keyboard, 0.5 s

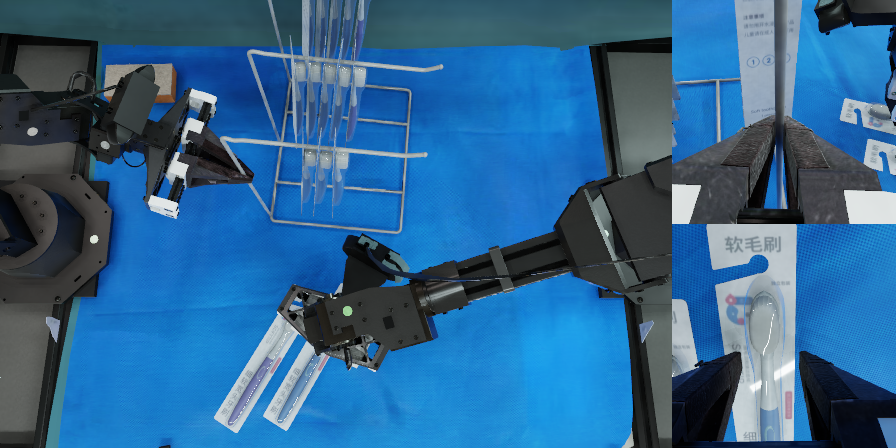R 4 750 22, -1 100 -1, 86 0 -50, 32. L -107 589 206, 93 26 -26, -26 -2 -97, 2. Camera 768, 1 97 24, 100 -1 0

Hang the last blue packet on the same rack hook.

R> f7 w1 i1 l2 x7 L> x2
